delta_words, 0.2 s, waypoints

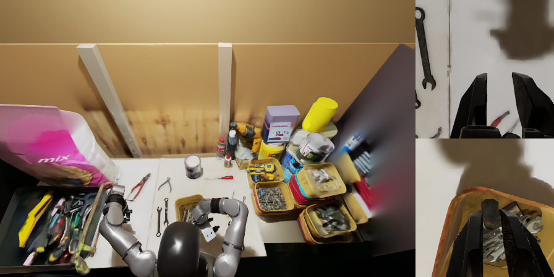R -5 945 233, 6 99 -9, -84 0 -54, 14. L -389 920 268, 3 98 -18, -99 1 -15, 21. Camera 1051, 2 75 66, 100 -2 0

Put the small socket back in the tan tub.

R left 13 down 59 away 35 tipnear 1 ccw 5 close 14 L right 0 tipaway 1 close 1
